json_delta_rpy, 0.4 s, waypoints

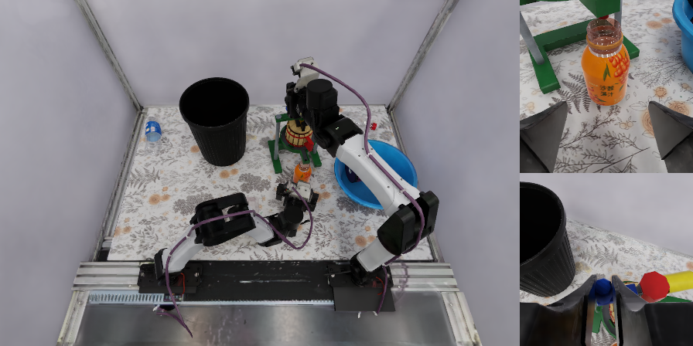R 440 -73 363, 91 36 -22, 36 -93 0, 19. L 292 -123 75, 96 -29 -4, -29 -96 -2, 86. Camera -177 8 961, 51 1 -86, 1 -100 -1

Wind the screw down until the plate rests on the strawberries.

{"right": {"position": {"x": 25.7, "y": -1.4, "z": -2.5}, "rotation": {"roll": -0.3, "pitch": 0.4, "yaw": -0.1}, "grip": 0.00}, "left": {"position": {"x": 0.0, "y": -0.1, "z": 0.2}, "rotation": {"roll": -0.1, "pitch": 0.0, "yaw": 0.0}}}
